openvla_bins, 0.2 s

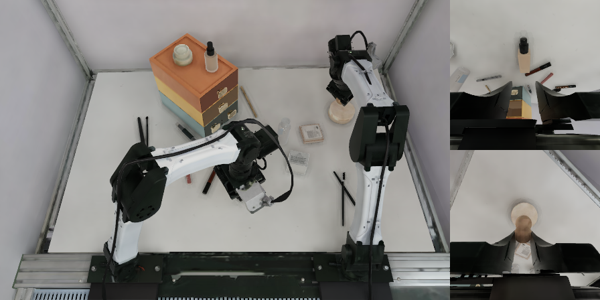R 384 -169 1064, 49 12 87, 59 69 -42, 31. L 21 68 949, -1 46 89, -86 44 -23, 55. Camera 949, -3 -51 -86

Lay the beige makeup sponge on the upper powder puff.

129 128 128 129 129 128 88 128 129 130 128 128 128 162
